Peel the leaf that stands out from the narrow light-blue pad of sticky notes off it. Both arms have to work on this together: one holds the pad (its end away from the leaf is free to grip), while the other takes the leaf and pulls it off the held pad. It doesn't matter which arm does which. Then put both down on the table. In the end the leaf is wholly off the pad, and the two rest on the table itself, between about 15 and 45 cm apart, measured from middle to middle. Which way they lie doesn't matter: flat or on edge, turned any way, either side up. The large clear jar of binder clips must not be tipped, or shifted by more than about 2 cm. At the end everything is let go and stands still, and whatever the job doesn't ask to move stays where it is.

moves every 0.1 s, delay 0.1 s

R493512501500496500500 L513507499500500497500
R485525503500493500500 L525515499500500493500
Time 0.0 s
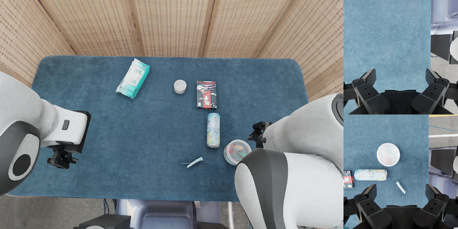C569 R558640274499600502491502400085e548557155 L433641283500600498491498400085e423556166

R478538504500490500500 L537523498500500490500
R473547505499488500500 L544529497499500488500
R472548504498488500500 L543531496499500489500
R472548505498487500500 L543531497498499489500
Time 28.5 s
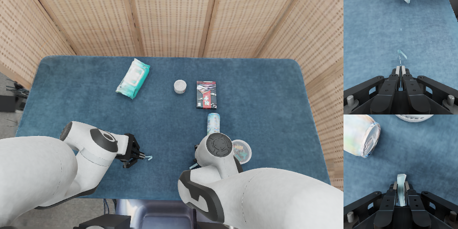C569 R532710278500600499536499407010e546553220 L470706285556583493489499401002e437555231

L500507506
L501504503
L501502501
L502499499
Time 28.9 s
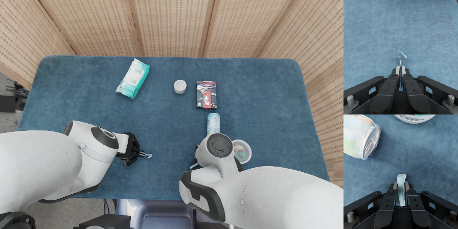C569 R533711279500600499535500406010e546554221 L469709287556583494489500401002e438556234

L502498499
L502497498
L501497499
L500497499
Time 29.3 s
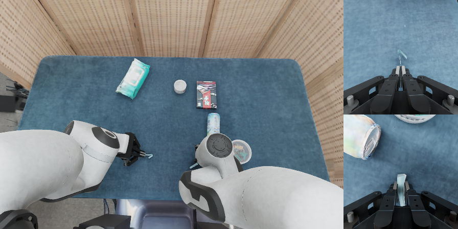C569 R532711279500600500536500407010e546554221 L470709287556583493488500401002e439556235

L500497499
L500497499
L500497499
L500497499
R500499500500500500540 L500497499500500500540
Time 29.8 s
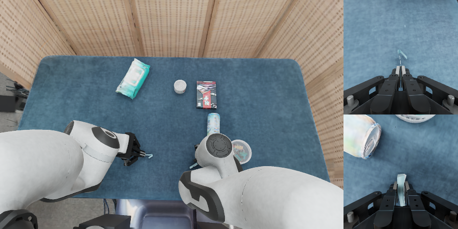C569 R532711279500600500536500407010e546554221 L470709287556583493488500401002e438556235

R500499500500500500540 L500497498500500500540
R500498500500500500540 L500498498500500501540
R500498499500500500540 L499499497500500501540
R500487499500500500540 L495488498499500501540
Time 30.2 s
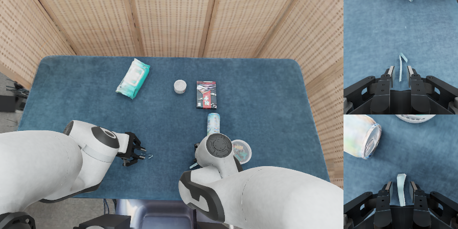C569 R532711279500600500536500407036e546553220 L470708287556582494488501401027e438556234

R500475499500500500540 L491478499499500501540
R500456499499500500535 L485460501499500501540
R500439497499500500525 L480445502500499500536
R499428497500499501516 L477434501500499499527
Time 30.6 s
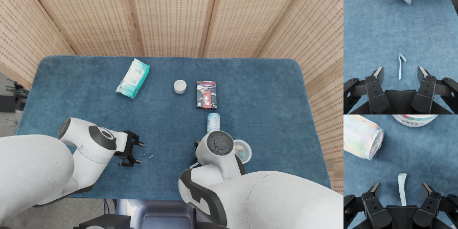C569 R533705280501600499535499406074e547552214 L468703288555583493487500401062e435553228

R498423495501498501506 L476429499500499499518
R498443492 L483447496500499499509
R498465490 L490468494
R498485489 L496487492
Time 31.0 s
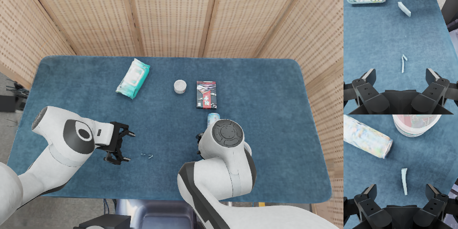C569 R533686282501600501535500406084e549548195 L462685290556582495488502401085e425549212

R498498488498499502500 L498500492
R498503488497499502500 L498504495497500502500
R499503491 L498504497497500502500
R499500495 L499502500
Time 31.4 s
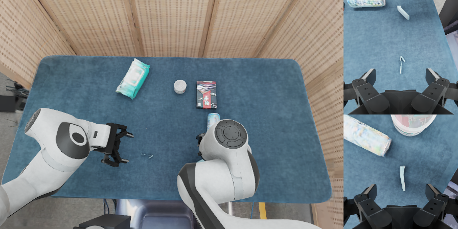C569 R532684279500600500535500406084e549548190 L462683288557582495488502401085e423548207

R500498499
R501497501
R502497501 L500501502
R502498501 L500501502
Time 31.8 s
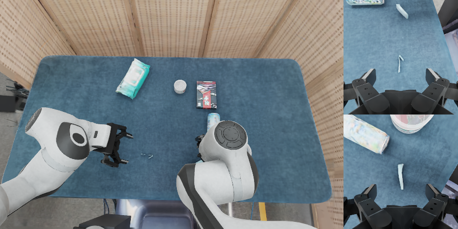C569 R532684278499600499536499407084e549548189 L461683287556583494488500401085e423548208

R502499501 L500500502
L500500502
L500501502
L500501502
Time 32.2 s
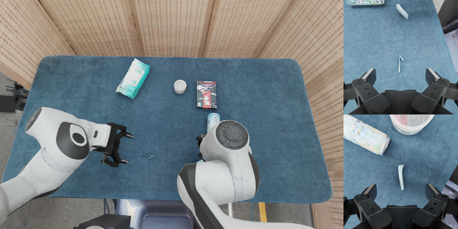C569 R532684279499600500536500407084e549548189 L461683287556583494488500401085e423548208

hold
hold
hold
hold
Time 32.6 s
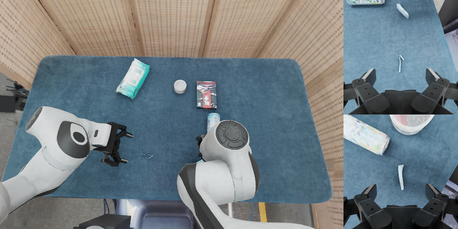C569 R532684279499600500536500407084e549548189 L461683288556583493488500401085e423548208

hold
hold
hold
hold
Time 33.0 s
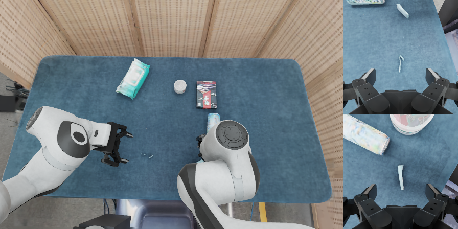C569 R532684279499600500536500407084e549548189 L461683288555583493488500401085e423548209

hold
hold
hold
hold
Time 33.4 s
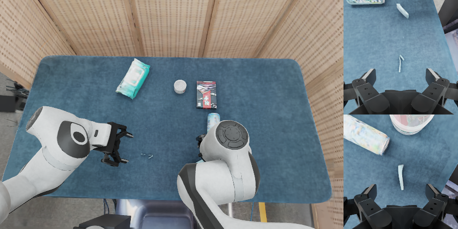C569 R532684279499600500536500407084e549548189 L461683288555583493488500401085e423548209

hold
hold
hold
hold
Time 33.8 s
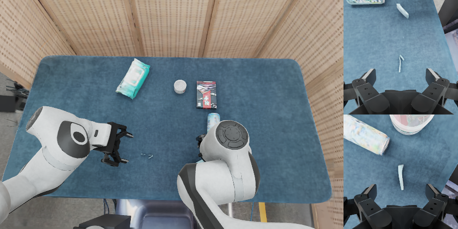C569 R532684279499600500536500407084e549548189 L461683288555583493488500401085e423548209

done
